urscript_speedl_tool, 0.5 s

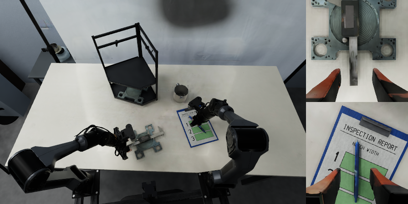R 224 866 411, -17 97 19, 80 2 60, 49. L -146 877 275, 33 94 11, 37 -2 -93, 49. Camera 920, -2 86 52, 100 2 0

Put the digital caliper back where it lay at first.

speedl(in_tool([0.000, 0.000, 0.000, 0.00, 0.00, 0.00]), a=5) # right
rq_move(127) # right
speedl(in_tool([0.002, -0.001, 0.000, 0.00, 0.00, 0.00]), a=5) # left
rq_move(128) # left
